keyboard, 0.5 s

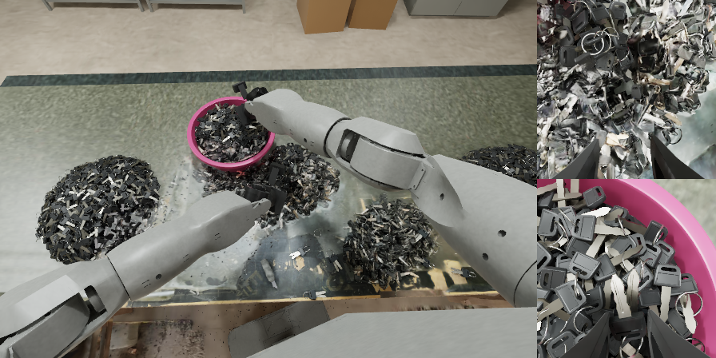R -79 775 664, -27 85 46, 85 -1 52, 28. L 22 781 339, 27 87 41, 91 -9 -41, 39. Base. Head -20 63. Camera 897, 0 89 46, 100 0 0

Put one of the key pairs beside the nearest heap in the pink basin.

R> a11 f2 j1 z14
